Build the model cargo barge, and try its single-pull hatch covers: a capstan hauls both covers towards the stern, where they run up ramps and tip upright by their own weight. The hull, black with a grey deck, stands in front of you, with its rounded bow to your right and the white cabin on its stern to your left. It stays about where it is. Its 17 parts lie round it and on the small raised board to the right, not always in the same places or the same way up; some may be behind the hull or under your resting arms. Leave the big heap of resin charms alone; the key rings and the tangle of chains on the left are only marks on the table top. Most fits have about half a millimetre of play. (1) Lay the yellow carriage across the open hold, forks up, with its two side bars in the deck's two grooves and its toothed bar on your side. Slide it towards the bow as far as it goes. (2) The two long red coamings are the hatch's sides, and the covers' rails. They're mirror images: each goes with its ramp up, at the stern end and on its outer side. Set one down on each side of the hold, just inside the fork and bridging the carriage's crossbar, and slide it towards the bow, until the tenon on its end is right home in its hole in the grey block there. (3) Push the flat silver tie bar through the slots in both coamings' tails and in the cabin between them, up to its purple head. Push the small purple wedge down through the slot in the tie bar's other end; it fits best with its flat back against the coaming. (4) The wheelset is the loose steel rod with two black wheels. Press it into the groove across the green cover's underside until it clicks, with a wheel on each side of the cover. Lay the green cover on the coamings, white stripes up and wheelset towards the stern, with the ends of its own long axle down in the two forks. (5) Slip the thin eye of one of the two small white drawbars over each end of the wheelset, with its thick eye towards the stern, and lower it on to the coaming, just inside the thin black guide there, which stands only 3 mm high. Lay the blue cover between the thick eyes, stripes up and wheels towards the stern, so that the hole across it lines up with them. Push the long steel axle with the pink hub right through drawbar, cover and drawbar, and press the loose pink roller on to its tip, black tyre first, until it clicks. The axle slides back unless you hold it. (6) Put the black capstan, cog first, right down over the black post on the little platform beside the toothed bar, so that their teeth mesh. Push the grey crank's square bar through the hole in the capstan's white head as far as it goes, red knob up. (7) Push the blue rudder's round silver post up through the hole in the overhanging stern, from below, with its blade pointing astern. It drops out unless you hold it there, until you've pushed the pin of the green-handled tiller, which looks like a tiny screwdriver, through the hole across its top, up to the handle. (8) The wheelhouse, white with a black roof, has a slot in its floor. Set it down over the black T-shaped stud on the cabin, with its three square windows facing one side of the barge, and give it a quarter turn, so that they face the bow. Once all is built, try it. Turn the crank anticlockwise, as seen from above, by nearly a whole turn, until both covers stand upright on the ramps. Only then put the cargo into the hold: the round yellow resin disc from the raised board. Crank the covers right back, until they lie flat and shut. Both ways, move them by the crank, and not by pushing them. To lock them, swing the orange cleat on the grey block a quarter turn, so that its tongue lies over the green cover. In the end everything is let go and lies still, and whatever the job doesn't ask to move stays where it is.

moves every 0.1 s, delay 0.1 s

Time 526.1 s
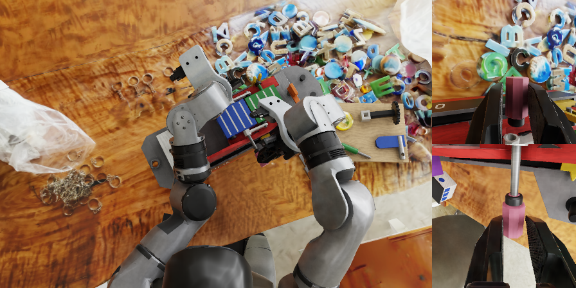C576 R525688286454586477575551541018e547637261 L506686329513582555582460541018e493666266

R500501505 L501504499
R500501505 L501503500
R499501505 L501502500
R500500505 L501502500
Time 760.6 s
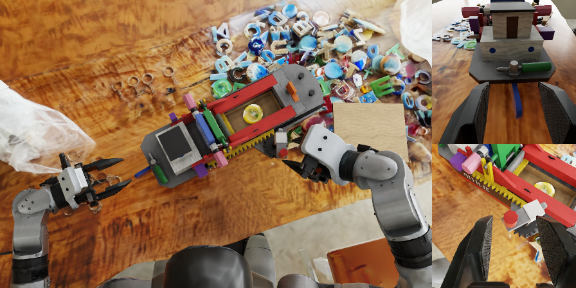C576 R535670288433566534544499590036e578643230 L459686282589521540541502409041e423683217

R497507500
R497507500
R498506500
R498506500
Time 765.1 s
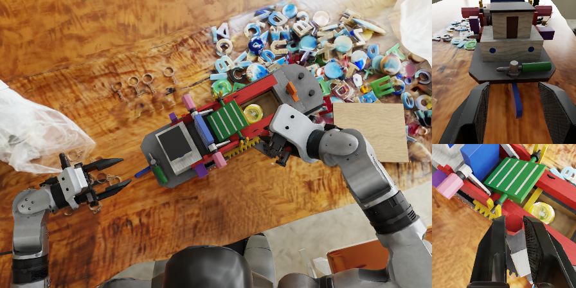C576 R524675299433566534544499590014e572639241 L459686282589521540541502409041e423683217

R507501512
R509501511
R507501508
R508501506
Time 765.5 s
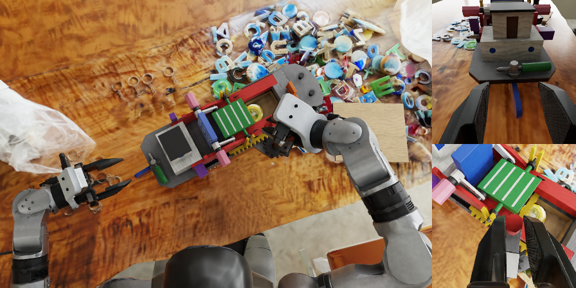C576 R526675302432566533544500590014e571639244 L459686282589521540541502409041e423683217

R508501505
R509501505
R509501505e502506502
R509501504e503506501
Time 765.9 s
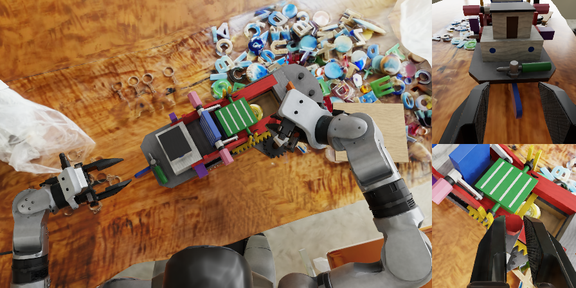C576 R528675304432565532543500590014e571640244 L459686282589521540541502409041e423683217

R509500503
R509501501
R508501501
R507501500
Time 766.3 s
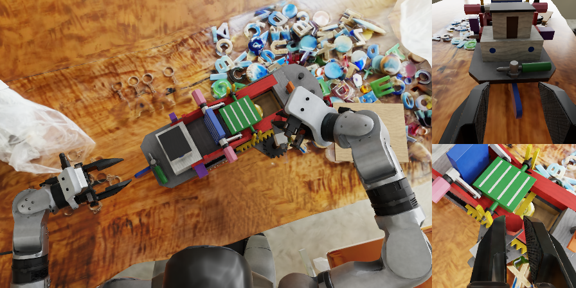C576 R531675305433566533544499590014e571641245 L459686282589521540541502409041e423683217

R506501500
R506501499
R507501499
R506501499
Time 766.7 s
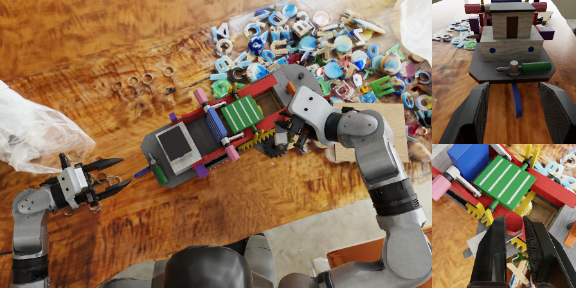C576 R532675305433566533544499590014e572641245 L459686282589521540541502409041e423683217

R506501499
R506501499
R506501498
R505501499
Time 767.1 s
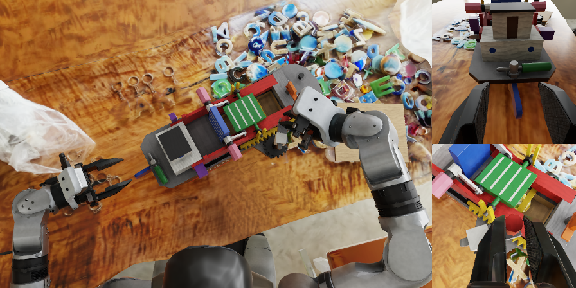C576 R534675304433566533544499590014e572641244 L459686282589521540541502409041e423683217

R504501498
R504501497
R504501497
R503501497
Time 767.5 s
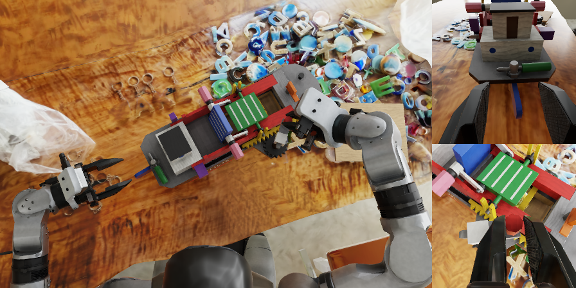C576 R535675304433566534545499590014e573642243 L459686282589521540541502409041e423683217

R501501498
hold
hold
hold
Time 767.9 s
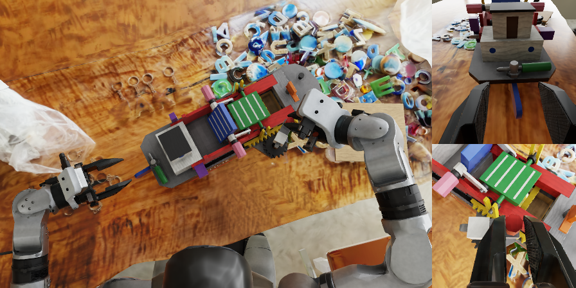C576 R536675304433566534544499590014e573642242 L459686282589521540541502409041e423683217

R503501497
R506501495
R508501492
R508501490
R505501493
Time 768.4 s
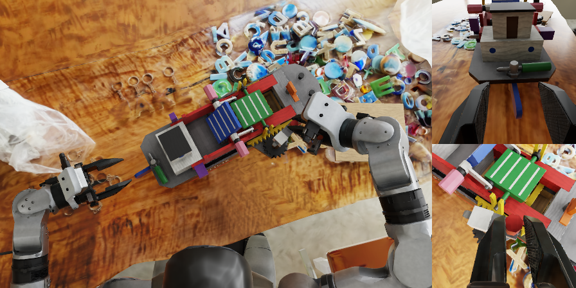C576 R538675301433566534545499589014e574642241 L459686282589521540541502409041e423683217

R503501493
R502501492
R503501491
R501501491
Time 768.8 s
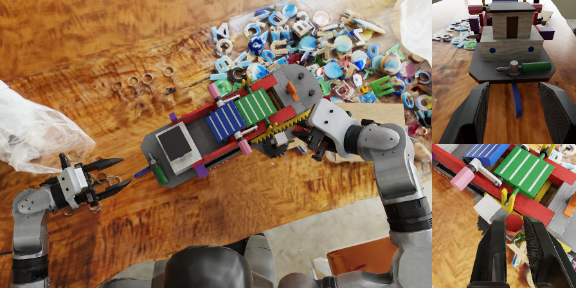C576 R540675299433566534545499589014e576643238 L459686282589521540541502409041e423683217

R500501491
R500501491
R499501493
R498501494
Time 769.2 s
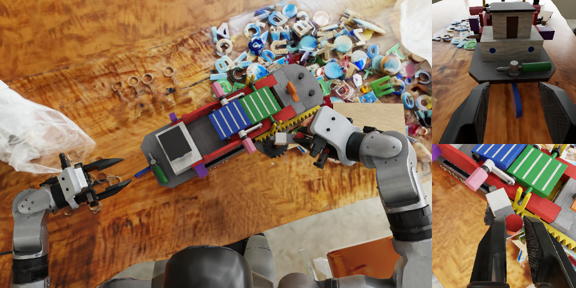C576 R540675296433566533544500590014e577644235 L459686282589521540541502409041e423683217

R498501495
R497501495
R497501495
R497500495
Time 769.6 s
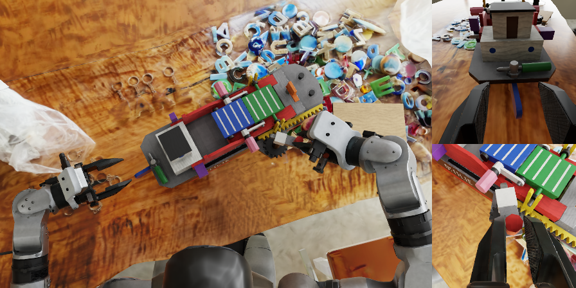C576 R539675294433566534544500590014e577644234 L459686282589521540541502409041e423683217

R497500495
R497500496
R497501496
R497501496
